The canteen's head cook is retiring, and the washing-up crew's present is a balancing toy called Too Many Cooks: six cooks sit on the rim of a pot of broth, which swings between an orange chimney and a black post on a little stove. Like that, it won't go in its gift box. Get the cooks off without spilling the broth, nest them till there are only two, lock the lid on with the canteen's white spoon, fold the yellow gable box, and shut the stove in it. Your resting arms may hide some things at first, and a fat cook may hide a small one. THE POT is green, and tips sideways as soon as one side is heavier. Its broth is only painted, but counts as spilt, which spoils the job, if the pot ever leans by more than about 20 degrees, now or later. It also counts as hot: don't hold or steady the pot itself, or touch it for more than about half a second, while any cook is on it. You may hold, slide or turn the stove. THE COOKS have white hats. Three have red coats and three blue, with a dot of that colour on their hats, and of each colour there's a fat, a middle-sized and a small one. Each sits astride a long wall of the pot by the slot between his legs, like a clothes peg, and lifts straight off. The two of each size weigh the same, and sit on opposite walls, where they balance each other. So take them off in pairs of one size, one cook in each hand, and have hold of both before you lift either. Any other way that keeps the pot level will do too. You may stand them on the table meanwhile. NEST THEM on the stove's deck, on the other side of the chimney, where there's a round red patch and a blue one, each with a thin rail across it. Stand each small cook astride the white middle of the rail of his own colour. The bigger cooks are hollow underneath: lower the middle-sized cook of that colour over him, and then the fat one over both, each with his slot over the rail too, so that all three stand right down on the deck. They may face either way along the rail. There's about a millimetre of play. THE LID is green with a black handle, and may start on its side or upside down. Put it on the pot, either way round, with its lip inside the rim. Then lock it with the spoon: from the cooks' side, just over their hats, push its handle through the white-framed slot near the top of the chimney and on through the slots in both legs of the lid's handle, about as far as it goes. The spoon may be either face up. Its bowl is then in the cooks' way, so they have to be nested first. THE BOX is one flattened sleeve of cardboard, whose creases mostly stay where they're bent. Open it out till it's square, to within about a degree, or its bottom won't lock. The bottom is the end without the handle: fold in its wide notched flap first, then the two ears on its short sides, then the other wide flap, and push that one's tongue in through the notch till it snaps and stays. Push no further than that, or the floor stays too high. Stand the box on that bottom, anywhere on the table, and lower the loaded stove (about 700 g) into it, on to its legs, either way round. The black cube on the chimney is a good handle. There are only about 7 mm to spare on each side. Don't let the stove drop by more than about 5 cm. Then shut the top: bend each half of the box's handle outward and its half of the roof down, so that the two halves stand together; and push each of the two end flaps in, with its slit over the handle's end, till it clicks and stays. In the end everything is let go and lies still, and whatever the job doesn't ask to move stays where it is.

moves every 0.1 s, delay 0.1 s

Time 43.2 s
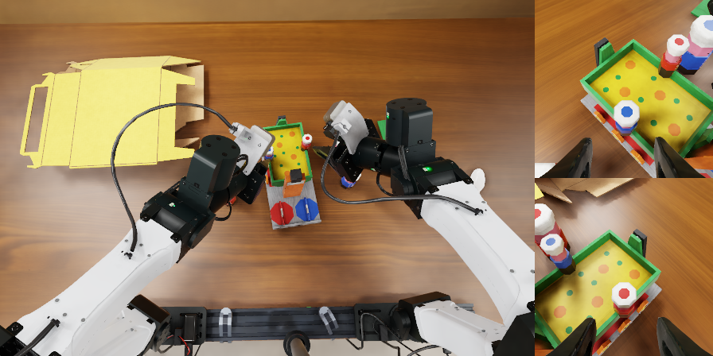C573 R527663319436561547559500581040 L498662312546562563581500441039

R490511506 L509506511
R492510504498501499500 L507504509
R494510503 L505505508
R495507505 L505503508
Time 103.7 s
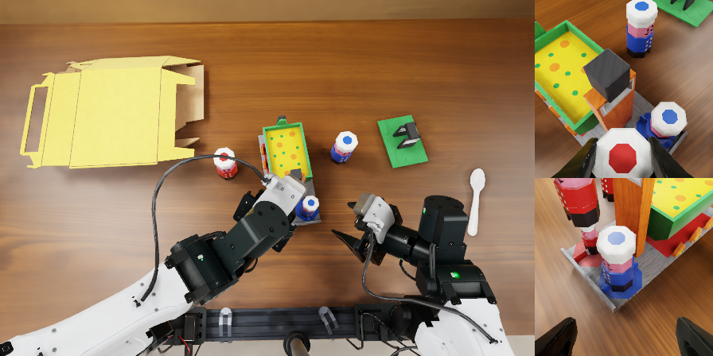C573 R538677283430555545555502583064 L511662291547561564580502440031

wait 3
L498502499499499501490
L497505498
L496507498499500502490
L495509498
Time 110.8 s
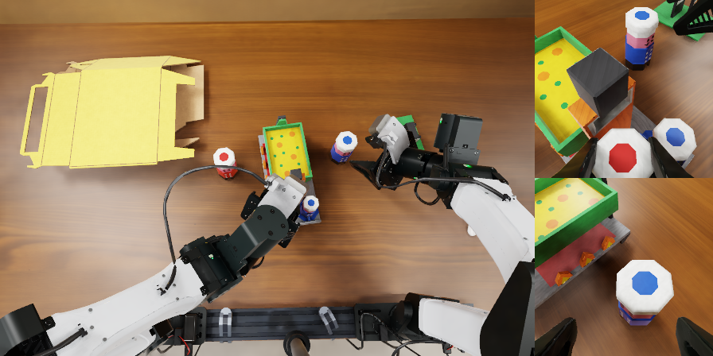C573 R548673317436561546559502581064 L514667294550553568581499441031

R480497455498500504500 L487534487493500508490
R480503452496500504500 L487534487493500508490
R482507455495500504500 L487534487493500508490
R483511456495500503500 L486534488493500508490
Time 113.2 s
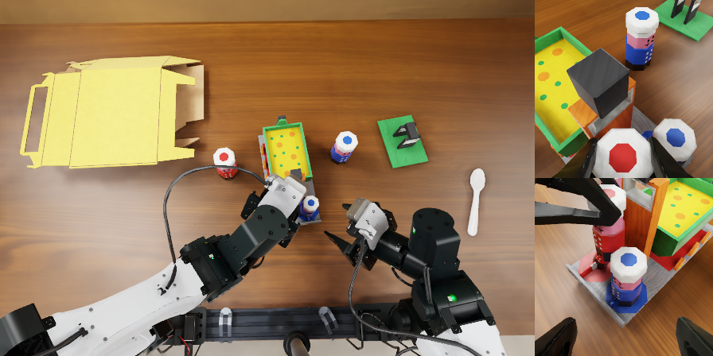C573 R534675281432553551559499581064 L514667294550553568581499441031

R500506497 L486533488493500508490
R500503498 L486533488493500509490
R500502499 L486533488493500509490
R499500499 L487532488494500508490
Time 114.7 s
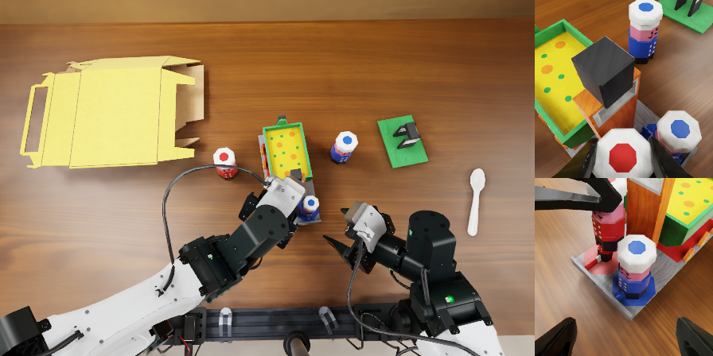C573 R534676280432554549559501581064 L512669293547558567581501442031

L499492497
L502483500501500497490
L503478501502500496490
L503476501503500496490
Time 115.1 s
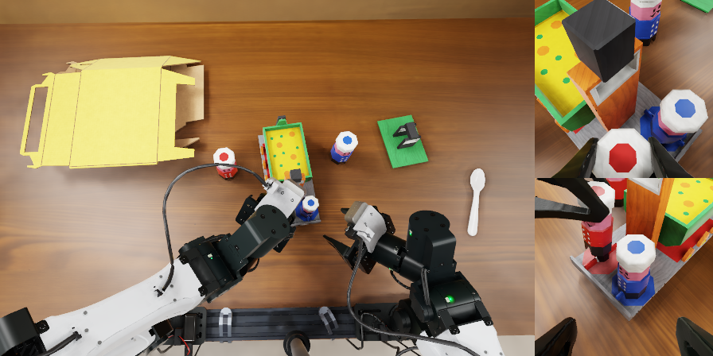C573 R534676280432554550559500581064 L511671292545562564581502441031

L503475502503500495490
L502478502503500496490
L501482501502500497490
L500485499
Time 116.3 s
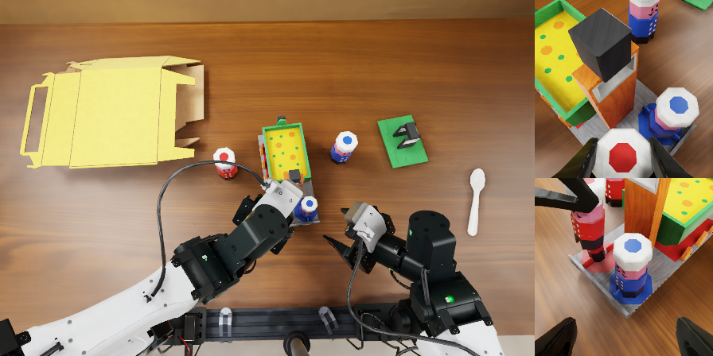C573 R534676280432554550559500581064 L510668290545563563580502440031

L502490502502499497490
L501493502
L501495502
L500497502
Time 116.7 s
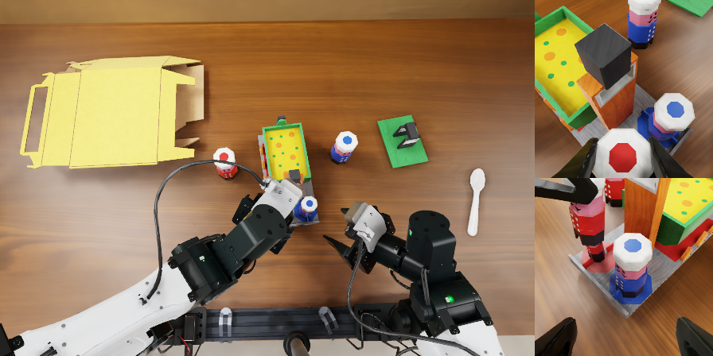C573 R534676280432554550559500581064 L510666290546562564580502440031

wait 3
L498505499500500501490
L496510497
L495513496500500502490
L493515494501500503490
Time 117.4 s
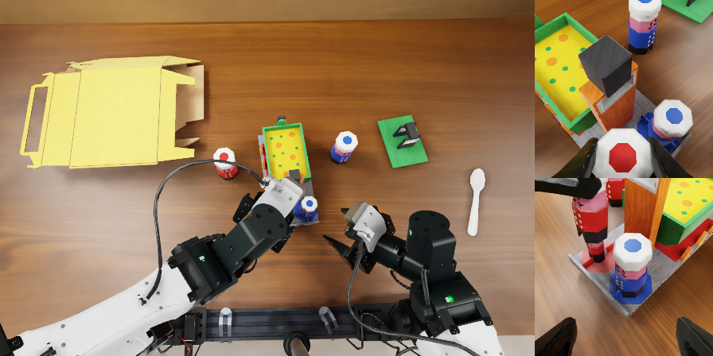C573 R534676280432554550559500581064 L511665291547560565581501441031

L492517493501500504490
L493515492502501503490
L494514492502501502490
L495512493502501501490
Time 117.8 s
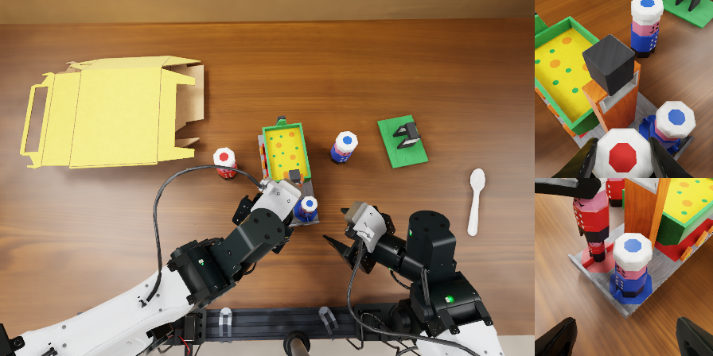C573 R534676280432554550559500581064 L510665291547557567581502442031

L497509495502502500490
L498507496502502500490
L498507496501502500490
L497510495
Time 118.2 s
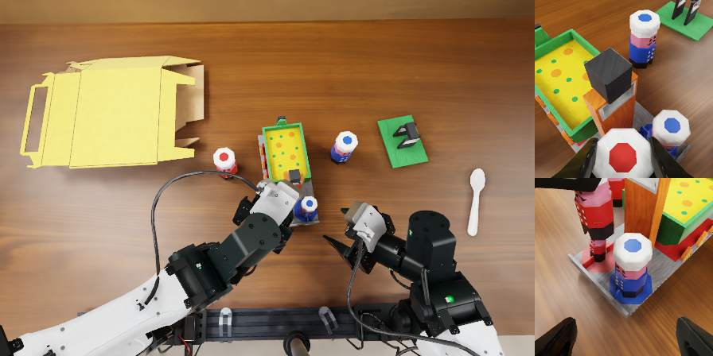C573 R534676280432554550559500581064 L511663291550552570581500442031

L496513495499502503490
L495514495499502503490
L495514495499502504490
L495515494499502504490
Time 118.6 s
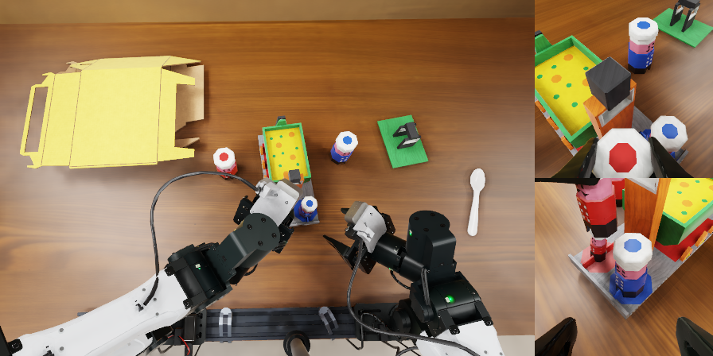C573 R534676280432554550559501581064 L511663291550551570581500442031

L495515494499502504490
L496512495499502503490
L499506497
L501502498
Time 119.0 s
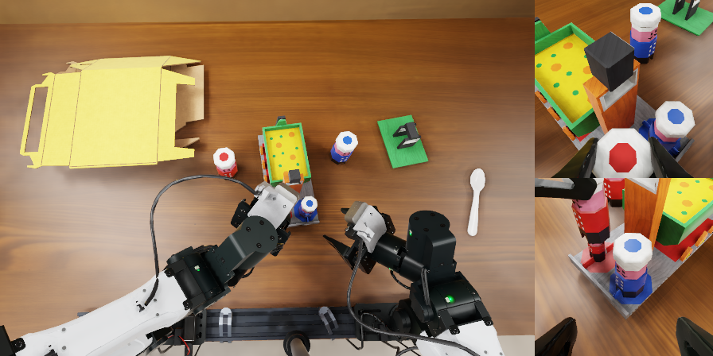C573 R534676280432554550559501581064 L510666290549553569581502441031

L501501499
L501501499
L501502499
hold
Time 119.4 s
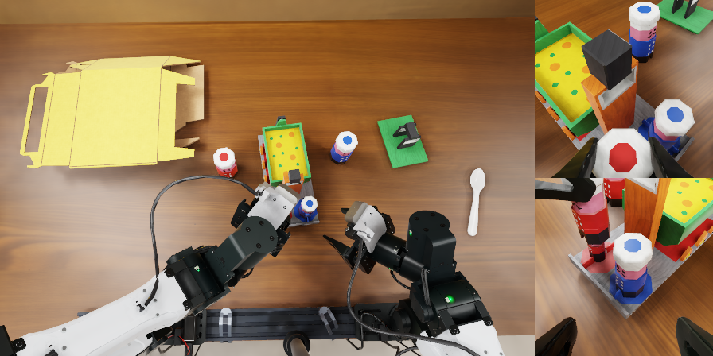C573 R534676280432554550559501581064 L510666290550553569580502441031

hold
L500501499
hold
L499501498
L500501497
L500503497
L500504498499500501490
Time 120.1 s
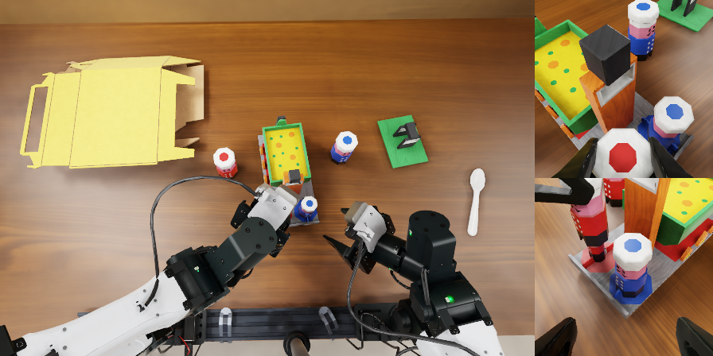C573 R534676280432554550559501581064 L510667290550553569580502440031

L500505499
L500506499
L500508499
L500509499
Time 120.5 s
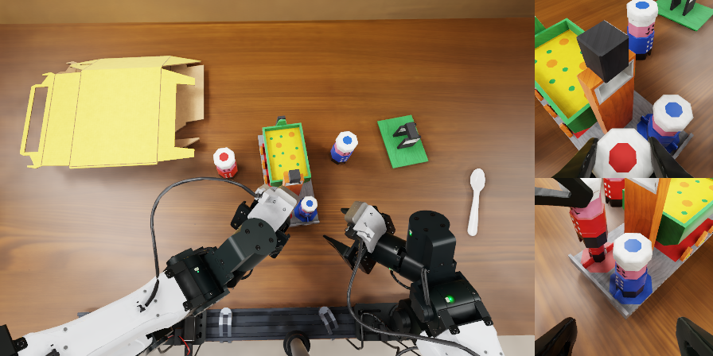C573 R534676280432554550559501581064 L510667289550553569580502440031

L500509499
L500508499
L500508499
L500509499
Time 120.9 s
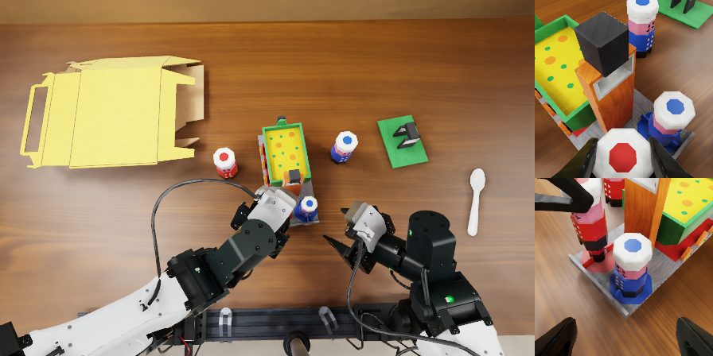C573 R534676280432554550559501581064 L510669289550553569580502440031

L501508499
L501507499
L500505500499499500490
L500505499
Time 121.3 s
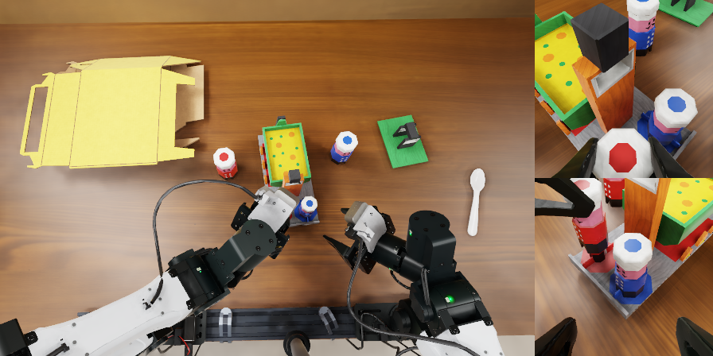C573 R534676280432554550559501581064 L510669289550553568580502440031

L500505499
L500505499
L500504500
hold
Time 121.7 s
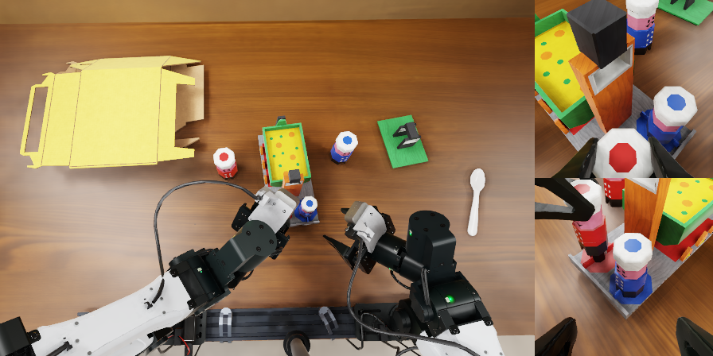C573 R534676280432554550559501581064 L510670289550553568580502440031

hold
hold
hold
hold
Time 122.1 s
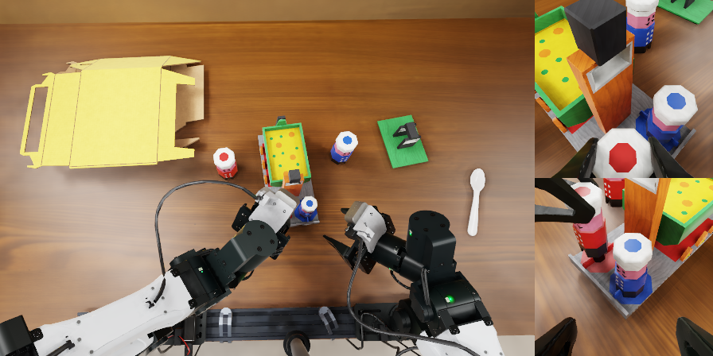C573 R534676280432554550559501581064 L510671289550554568580501440031

L499502501
L500503501
L500505500
L499506500
L499506500
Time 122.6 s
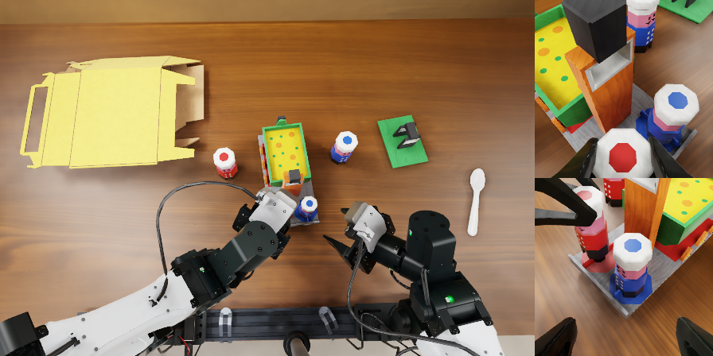C573 R534676280432554550559501581064 L510672289550553568580501440031

L499506501
L499506501
L499506501
L499506501
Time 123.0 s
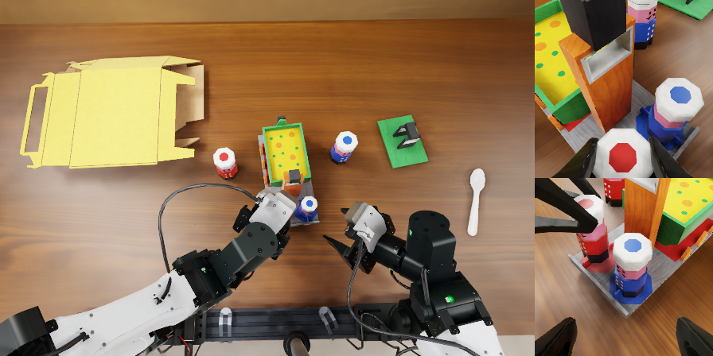C573 R534676280432554550559501581064 L510674289550553568580501440031

L499506501
L499506501
L499505501
L499503501
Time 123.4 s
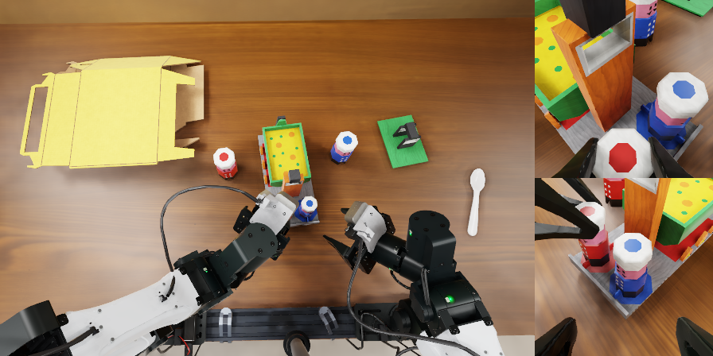C573 R534676280432554550559501581064 L510676289550553568580501440031

L499501501
L499501501
L498501501
L499501501
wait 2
L499501502
L499501503
L500501502
L500501502
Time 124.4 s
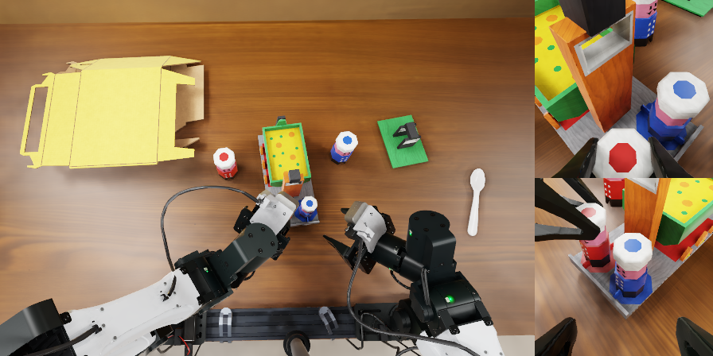C573 R534676280432554550559501581064 L510676289550553568580501440031

hold
hold
hold
hold
hold
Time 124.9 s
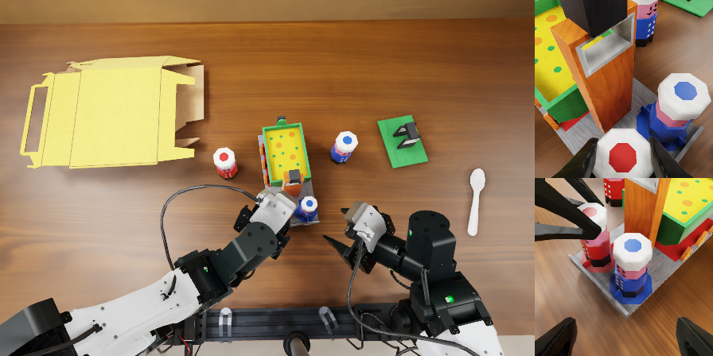C573 R534676280432554550559501581064 L510676290550553568580501440031

hold
R502491509502500501500 L500500501501500501514
R503483518505499501500 L500500501501500501510
R508482530505499500500 L503489502502500499506
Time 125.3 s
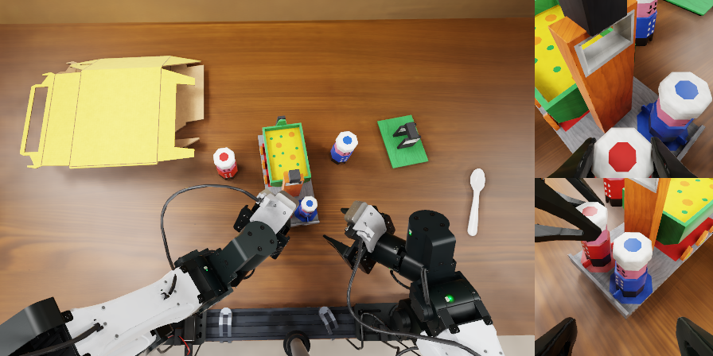C573 R535676282432554549560501580064 L510677290550554568580502440042

R511481539505498500500 L506475504503500495500
R509485530504497500500 L507473504503500494500
R508487530504496499500 L507465503504500493500
R510486534505496499500 L503467499503500495500
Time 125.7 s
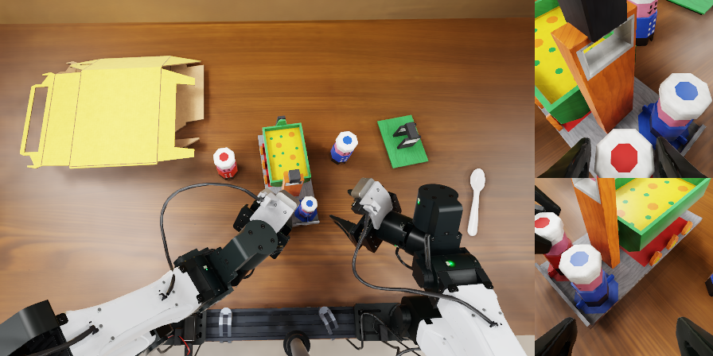C573 R538675291434556549561502579064 L510674290550554568580502440041

R511484537507496499500 L502468499503500495500
R513488538505496499500 L500466502503501495523
R514487540505496499500 L495466503502502496523
R513486538506497499500 L495468504502503495511
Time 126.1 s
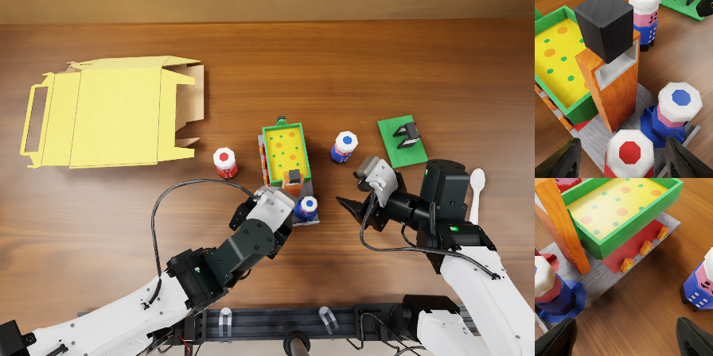C573 R543674303434558548560503580064 L507669290548555568580504441063

R512489535505497499500 L490469510502504495500
R512494534502498499500 L483473516501504496500
R512496531501498499500 L482475516501505496500
R513496531501498499500 L484479516501506496500
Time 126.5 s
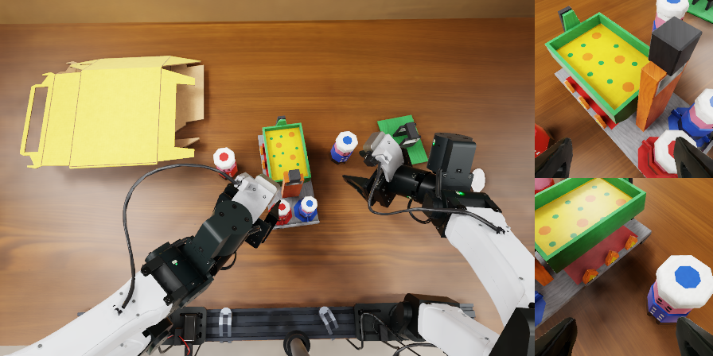C573 R546674312435559547560502580064 L499665295546556569582503443063

R513496532501498498500 L483484517500507497500
R513496532501499498500 L484488516500507498500
R510495522 L484492515501507498500
R507496513 L483499515500507498500
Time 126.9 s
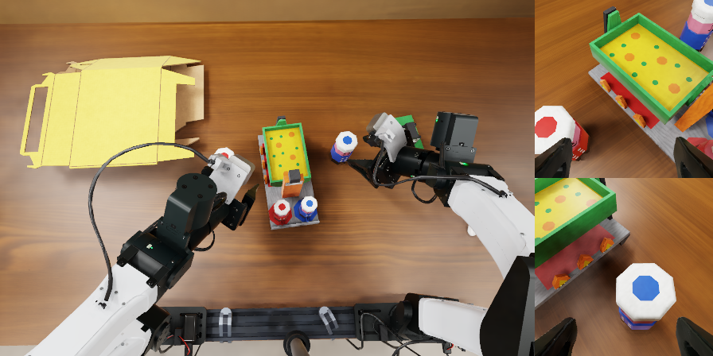C573 R548674321436562545559503581064 L488665302546558568583501444063

R506496508 L481502516499506498500
R506497508 L491498510501507498500
R506497508 L496496508502507497500
R505497507 L497496509503506497500
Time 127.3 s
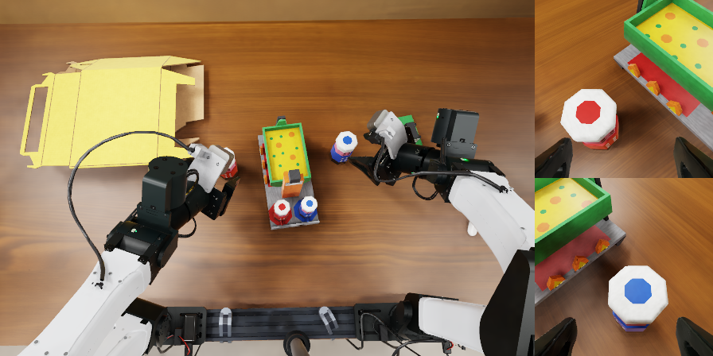C573 R549674321436562545559503581064 L480669306545561565582500443063

R504497505 L495498509502505498500
R502498503 L497498508501505498500
R501498502 L499496507502504498500
L500493507503504497500
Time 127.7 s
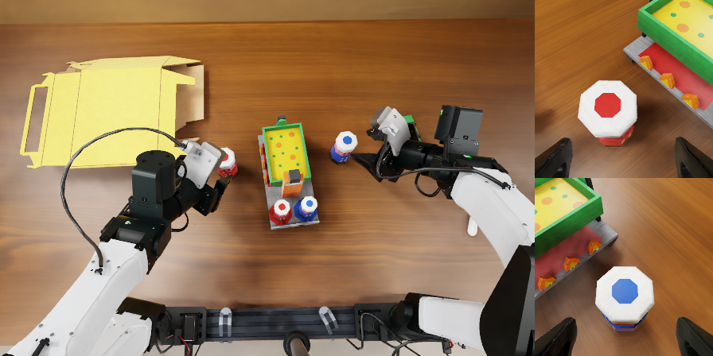C573 R550674323436562546559501581064 L476673308545563563582498443063

L501491508504503497500
L501492507503503497500
L501493506502503497500
L500493507502503498500
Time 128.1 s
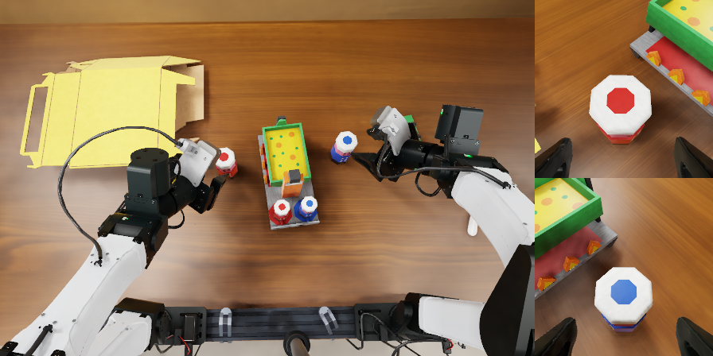C573 R550674323436562546559501581064 L474674309546563563582498442063

L502491507503503498500
L505488506504503498500
L506487505504503497500
L506486506504502497500
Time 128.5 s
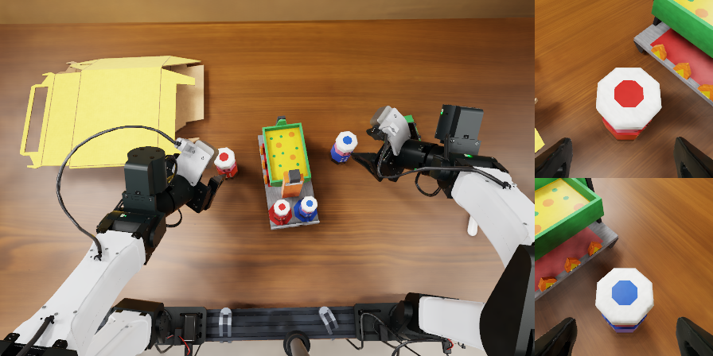C573 R550673323436561546559501581064 L473675310546564562581498442063

L506486506504502497500
L506486506504502497500
L505489504503502497500
L504493502
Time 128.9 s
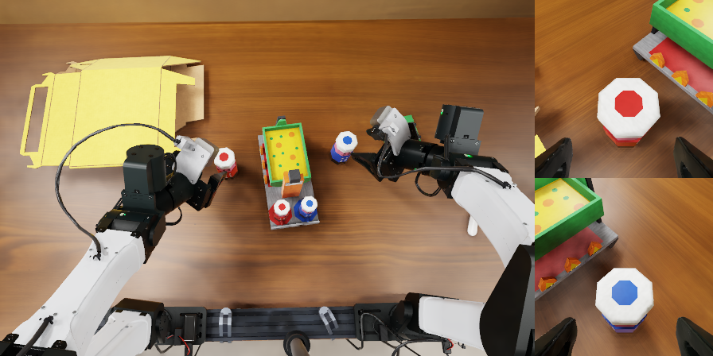C573 R550674323436561546559501581064 L474673311548562563581498441063

L502496501
L501497501
L500498500
hold
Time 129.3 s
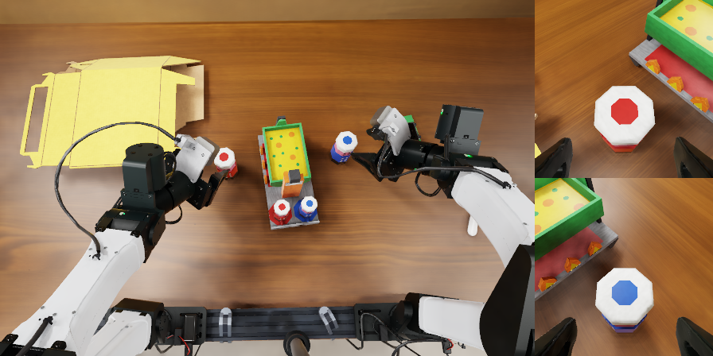C573 R550674323436561546559501581064 L475672311549561562580497440063

hold
R496503502 L502501502500498501500
R493505504500500499500 L505503503
R489509507 L507508507499497501500
R487512507 L509514508498496501500
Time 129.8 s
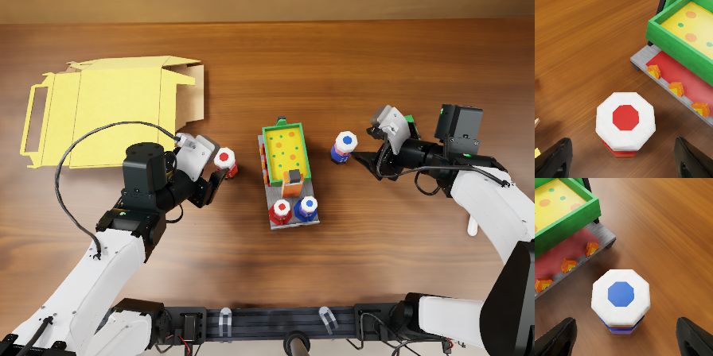C573 R550674324436561547559500581064 L475671312549559564580498440063

R488511504 L506516506497496502500
R490511502498502499500 L503516505497496502500
R492510502 L501514505497497502500
R491513500497501499500 L501515505497498502500
